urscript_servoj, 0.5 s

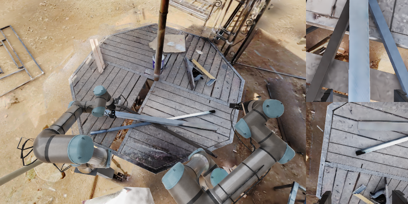R joints 46 -126 110 -95 -70 -41, 379 -494 422, 49 2 -87, -1 100 1, 87. L joints -82 -84 -132 -55 79 -81, 387 303 95, 0 -19 -98, -100 2 0, 88. Camera -149 -61 1298, 49 7 -87, 15 -99 0
servoj([0.8009, -2.2037, 1.9157, -1.6535, -1.2152, -0.7120]) # right
rq_move(1) # right
servoj([-1.4395, -1.4668, -2.3028, -0.9665, 1.3791, -1.4188]) # left
rq_move(0) # left

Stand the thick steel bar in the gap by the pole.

servoj([-1.4428, -1.5082, -2.3238, -0.9023, 1.3878, -1.4225]) # left
rq_move(80) # left
